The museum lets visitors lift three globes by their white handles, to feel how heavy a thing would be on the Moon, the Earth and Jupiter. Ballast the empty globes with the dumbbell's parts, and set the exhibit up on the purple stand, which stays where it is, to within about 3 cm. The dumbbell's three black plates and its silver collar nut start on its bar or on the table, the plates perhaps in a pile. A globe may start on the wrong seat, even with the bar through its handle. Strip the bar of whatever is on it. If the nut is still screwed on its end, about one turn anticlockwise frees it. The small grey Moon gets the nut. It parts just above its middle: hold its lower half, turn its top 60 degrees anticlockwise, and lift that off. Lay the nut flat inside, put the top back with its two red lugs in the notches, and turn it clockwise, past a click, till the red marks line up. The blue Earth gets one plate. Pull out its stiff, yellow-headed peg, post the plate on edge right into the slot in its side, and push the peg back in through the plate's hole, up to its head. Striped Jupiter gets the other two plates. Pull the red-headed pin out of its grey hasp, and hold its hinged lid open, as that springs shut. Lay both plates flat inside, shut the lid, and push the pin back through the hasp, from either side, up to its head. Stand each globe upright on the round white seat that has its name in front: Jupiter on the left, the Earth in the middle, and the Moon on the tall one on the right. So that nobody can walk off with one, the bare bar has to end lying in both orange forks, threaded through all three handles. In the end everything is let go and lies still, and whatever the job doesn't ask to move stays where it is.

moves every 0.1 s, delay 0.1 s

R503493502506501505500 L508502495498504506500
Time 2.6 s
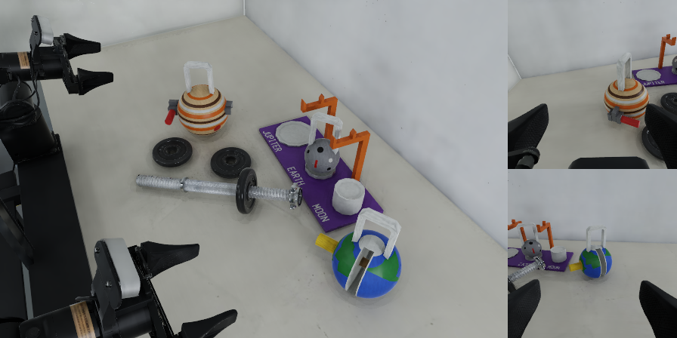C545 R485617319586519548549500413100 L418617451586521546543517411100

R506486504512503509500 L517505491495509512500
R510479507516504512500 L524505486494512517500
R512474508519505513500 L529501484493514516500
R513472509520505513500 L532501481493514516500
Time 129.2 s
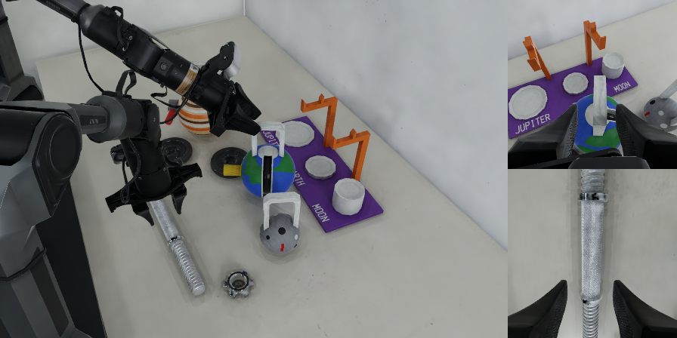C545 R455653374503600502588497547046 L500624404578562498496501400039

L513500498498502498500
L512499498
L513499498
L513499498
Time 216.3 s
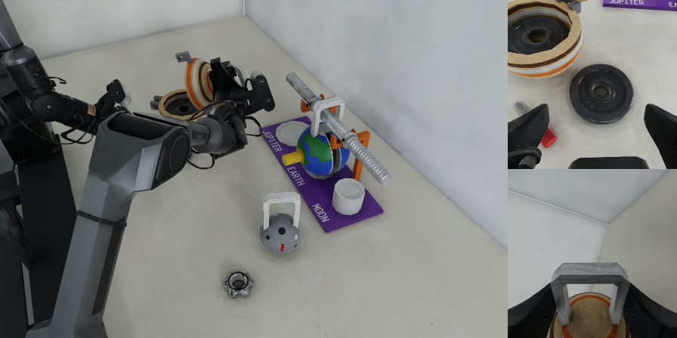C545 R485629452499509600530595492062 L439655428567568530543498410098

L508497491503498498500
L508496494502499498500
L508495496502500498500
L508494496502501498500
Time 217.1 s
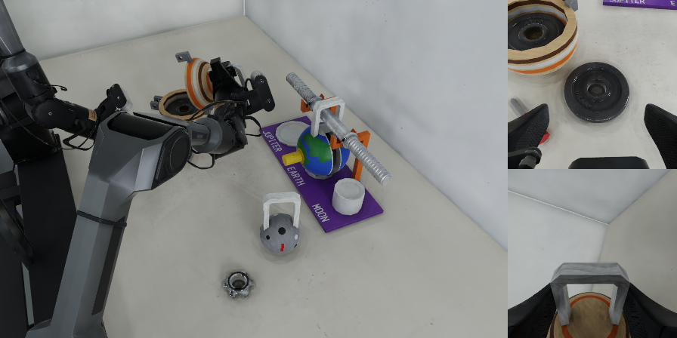C545 R485629452499509600530595492062 L440655426566568532545499411098

L503497499
hold
hold
hold
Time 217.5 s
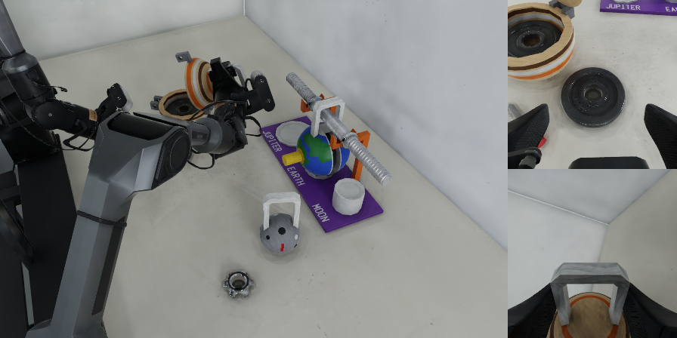C545 R485629452499509600530595492062 L441654426568566533544499410098

L507509505
L513515509
L517517510
L514511505
L512509503
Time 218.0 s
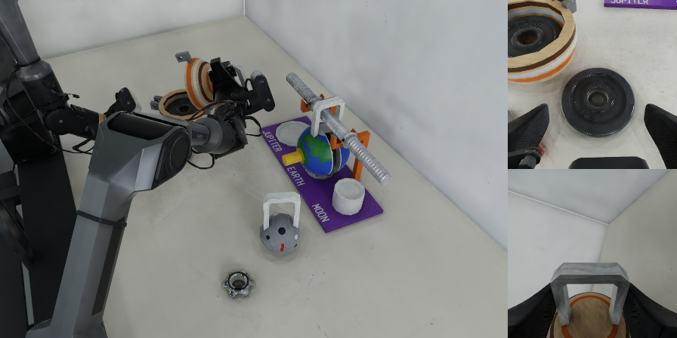C545 R485629452499509600530595492062 L445660429567566534545501411098

L511508503
L510508505
L509507504
L507505503
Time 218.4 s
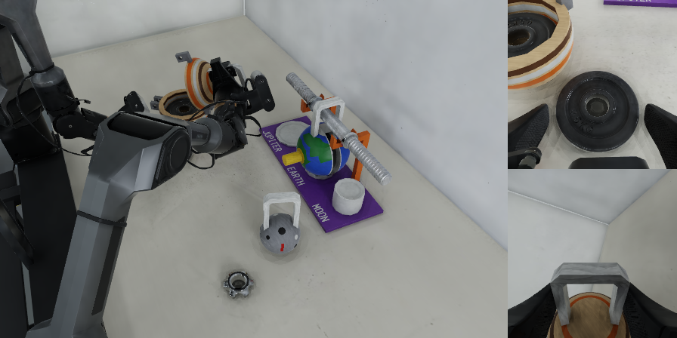C545 R485629452499509600530595492062 L447663430567566534545501410098

L507504502
L507504502
L507505503
L506504503
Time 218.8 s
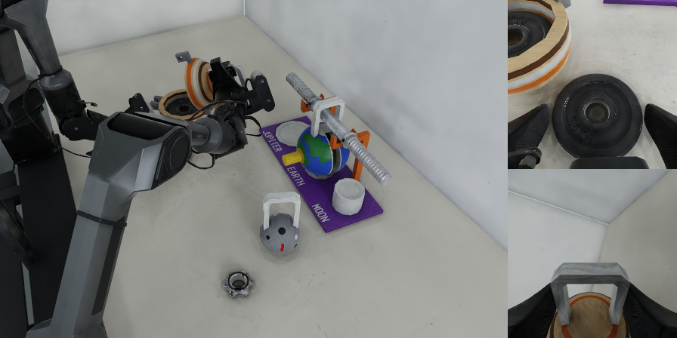C545 R485629452499509600530595492062 L449664431567566534544500410098

L504502502
L503501501
hold
hold
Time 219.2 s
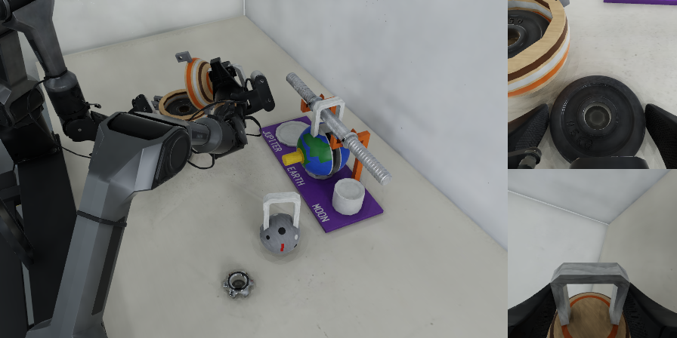C545 R485629452499509600530595492062 L450665431567566533544500410098

L501500500499500499460
L501499500499500499460
L500499500499500499460
L500500500499499500460
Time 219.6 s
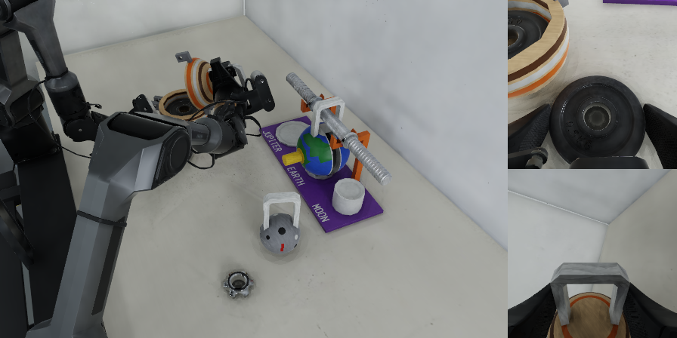C545 R485629452499509600530595492062 L450665431567566533544500410093

L500500500499499500460
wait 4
L499484500
L500468499500500499490
L495464500501508499490
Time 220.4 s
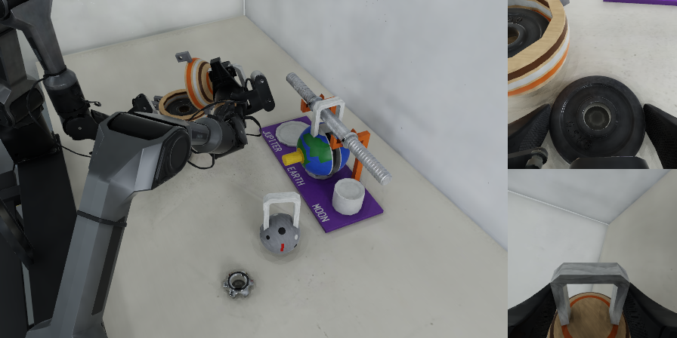C545 R485629452499509600530595492062 L450664431566568532545499411093

L492465503502514497490
L488471504502519496490
L485475503503522496490
L489476501503521495490
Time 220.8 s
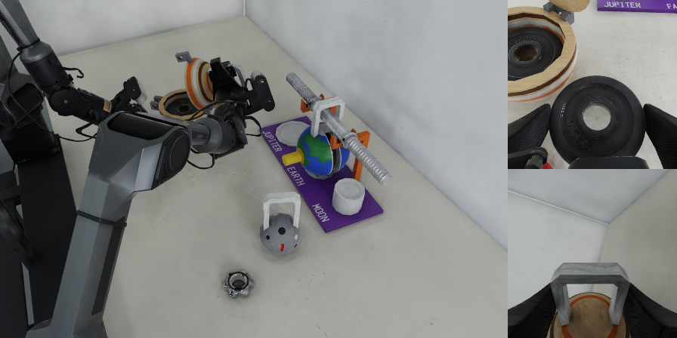C545 R485629452499509600530595492062 L444655432569569520531497405093

L492475501503519494490
L497474502503515494490
L500473503504513494490
L503474505504509494490
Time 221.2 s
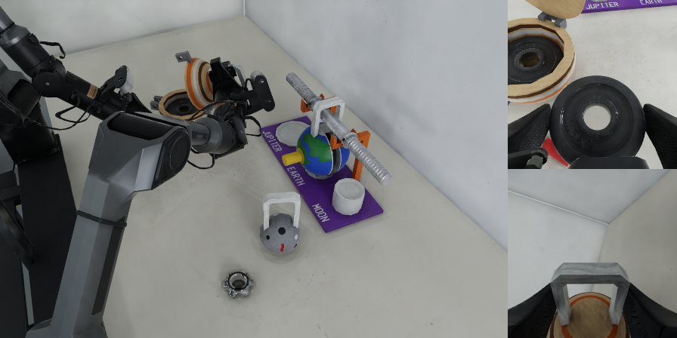C545 R485629452499509600530595492062 L439650433572569508516496401094

L505476508504507494490
L510478513504505494490
L514479516504503494490
L519479520505503493490
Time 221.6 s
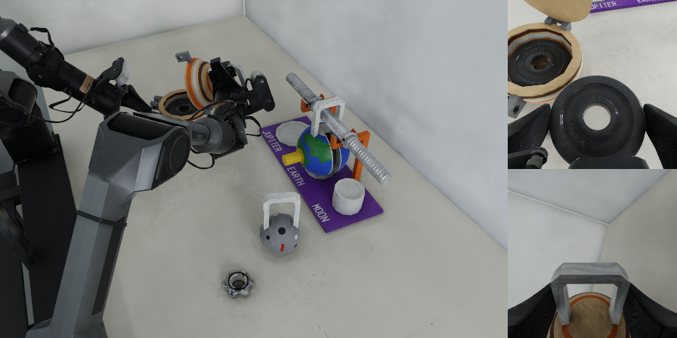C545 R485629452499509600530595492062 L437648437571570507512497401094

L520480524504502493490
L521482528503503494490
L521484526502504494490
L520485519501505494490
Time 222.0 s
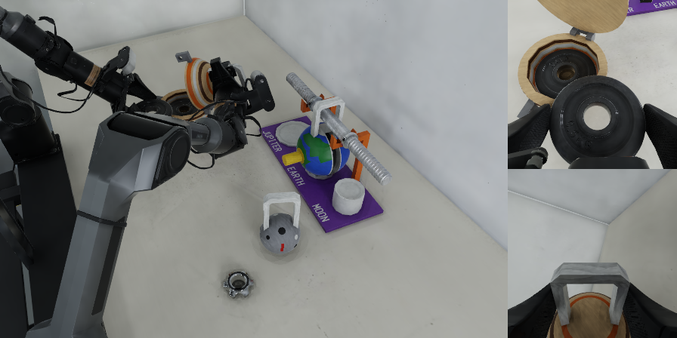C545 R485629452499509600530595492062 L440647447571570511514501401094

L518485515500505495490
L516486513501505495490
L514486512501505495490
L513487510501504495490
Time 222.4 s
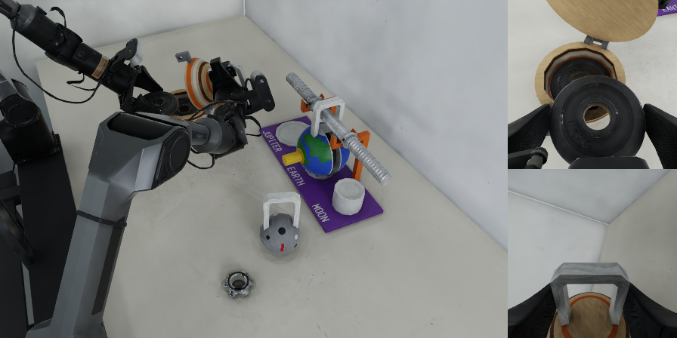C545 R485629452499509600530595492062 L442646452571570509512500401094

L513487509501504495490
L513487508501504495490
L512488508501504495490
L512488508501504496490
